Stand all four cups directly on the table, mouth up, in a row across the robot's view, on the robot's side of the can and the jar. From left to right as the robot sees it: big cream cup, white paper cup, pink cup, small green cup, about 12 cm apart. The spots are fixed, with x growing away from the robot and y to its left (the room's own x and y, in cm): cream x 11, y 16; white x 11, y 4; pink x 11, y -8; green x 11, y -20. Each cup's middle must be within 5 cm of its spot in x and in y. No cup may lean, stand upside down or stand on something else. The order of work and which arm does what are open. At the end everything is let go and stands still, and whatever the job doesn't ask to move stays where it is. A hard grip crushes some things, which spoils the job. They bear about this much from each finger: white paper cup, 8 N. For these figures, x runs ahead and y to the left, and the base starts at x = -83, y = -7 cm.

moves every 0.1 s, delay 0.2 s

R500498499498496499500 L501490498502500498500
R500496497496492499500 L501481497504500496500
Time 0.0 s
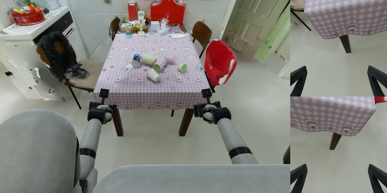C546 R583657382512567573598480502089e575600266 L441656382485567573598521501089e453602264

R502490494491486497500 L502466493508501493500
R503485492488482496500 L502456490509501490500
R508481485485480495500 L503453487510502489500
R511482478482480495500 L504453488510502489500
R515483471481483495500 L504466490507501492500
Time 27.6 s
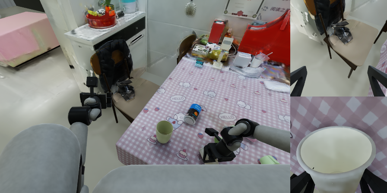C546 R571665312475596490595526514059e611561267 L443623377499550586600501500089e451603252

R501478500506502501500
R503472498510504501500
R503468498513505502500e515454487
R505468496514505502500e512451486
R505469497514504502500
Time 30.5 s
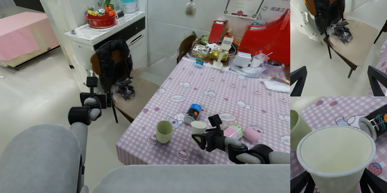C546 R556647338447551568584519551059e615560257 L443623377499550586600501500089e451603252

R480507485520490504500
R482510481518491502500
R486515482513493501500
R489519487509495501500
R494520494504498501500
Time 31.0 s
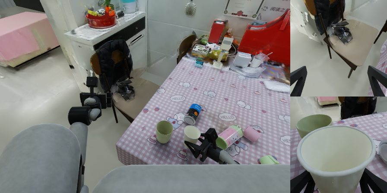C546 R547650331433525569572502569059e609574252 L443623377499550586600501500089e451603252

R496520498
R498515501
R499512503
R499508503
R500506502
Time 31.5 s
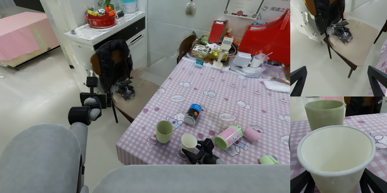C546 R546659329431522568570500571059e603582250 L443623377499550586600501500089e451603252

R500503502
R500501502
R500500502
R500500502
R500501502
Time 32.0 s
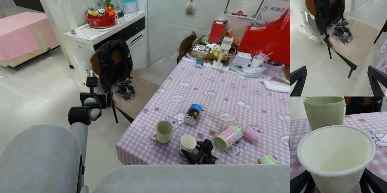C546 R546660329431522569570500571059e602584250 L443623377499550586600501500089e451603252

R500501502
hold
hold
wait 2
R500500500501500500527
R500500500501500500527
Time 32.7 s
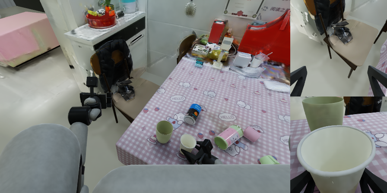C546 R546660330431522569571500571059e601584250 L443623377499550586600501500089e451603252

R500500500500500500516
hold
hold
hold
hold
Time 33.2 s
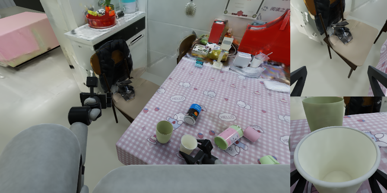C546 R546660330431522569571499571085e602583250 L443623377499550586600501500089e451603252

R503495498
R505491496
R511483490
R518478487
R526472486498501497500
R531470486496501495500
R538472494491501491500
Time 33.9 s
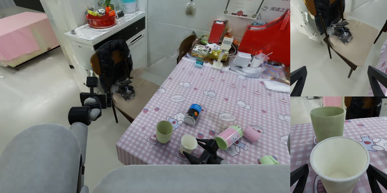C546 R550651325431522569570500571085e609573250 L443623377499550586600501500089e451603252

R546476505487502487500
R551480515485502483500
R552484517482501481500
R551488517481501481500
R550489517481501482500
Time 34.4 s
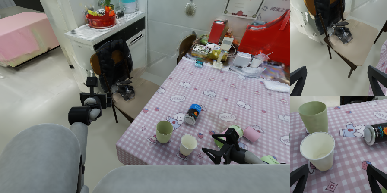C546 R571642326441552561572501569085e619547254 L443623377499550586600501500089e451603252

R549492517481501482500
R548491520482501482500
R547493520482501482500
R547498518481502483500
R545504518481502483500
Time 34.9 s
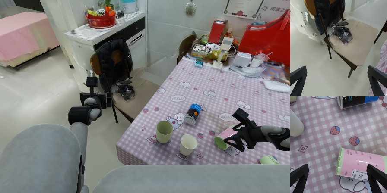C546 R596639333466586537574501567085e619533259 L443623377499550586600501500089e451603252

R542507519482501484500
R540511519482501485500
R540514519482501484500
R534517519483501485500
R528518521485501487500
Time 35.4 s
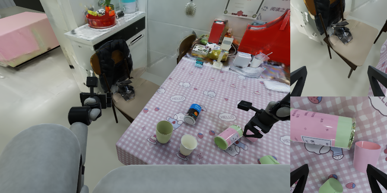C546 R623644340498600504577499564085e616544268 L443623377499550586600501500089e451603252

R517517516488501491500
R510513513492501494500
R502505509496500498500
R497501506
R497498504
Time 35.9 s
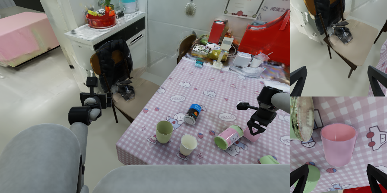C546 R635651345514598484578499562085e606555282 L443623377499550586600501500089e451603252

R499499502e501502498
hold
hold
R499501498
hold
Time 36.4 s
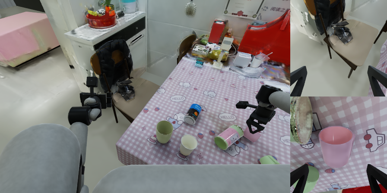C546 R635650346514598485578499563085e604556283 L443623377499550586600501500089e451603253

hold
hold
hold
hold
hold
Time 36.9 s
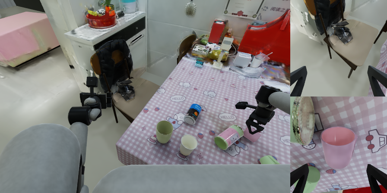C546 R634651346513598484578499563085e604557284 L443623377499550586600501500089e451603253

R501504499499500499500
R502509498497500497500
R502516497496500497500
R499519498496500497500
R499521499497500498500
R499522499498500499500
R498519499
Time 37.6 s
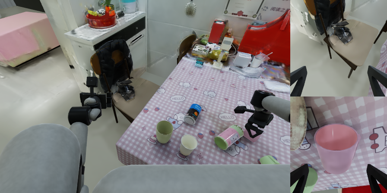C546 R637658343520596478578498563085e599561287 L443623377499550586600501500089e451603253

R497517498499500500500
R499513499
R499509500
R498505501500499500495
R500502501501499499495
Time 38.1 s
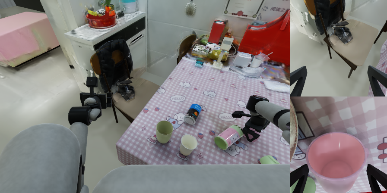C546 R637664342519595476578500562085e592565291 L443623377499550586600501500089e451603253

R500501501501500500492
R499501501501500500492
R501500501500500500492
R501500501500500500492
R501500500500500499492
